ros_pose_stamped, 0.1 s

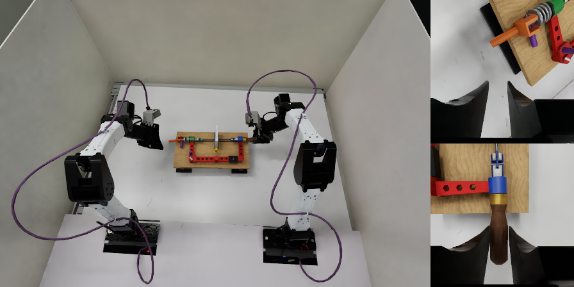R 394 -170 99, -2 71 -71, 100 2 -1, 26. L 336 238 108, 26 -58 -77, -42 -79 45, 27. Camera -108 -23 984, 47 2 -88, 5 -100 0
right_pose: {position: {x: 0.3937, y: -0.1698, z: 0.0987}, orientation: {x: -0.648, y: -0.658, z: -0.266, w: 0.277}}
right_gripper: {position: 0.0257}
left_pose: {position: {x: 0.3359, y: 0.2376, z: 0.1077}, orientation: {x: 0.926, y: -0.170, z: 0.193, w: 0.278}}
left_gripper: {position: 0.0267}

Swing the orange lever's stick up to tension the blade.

right_pose: {position: {x: 0.3939, y: -0.1671, z: 0.0988}, orientation: {x: -0.648, y: -0.657, z: -0.265, w: 0.278}}
right_gripper: {position: 0.0137}
left_pose: {position: {x: 0.3391, y: 0.2310, z: 0.1148}, orientation: {x: 0.918, y: 0.009, z: 0.206, w: 0.338}}
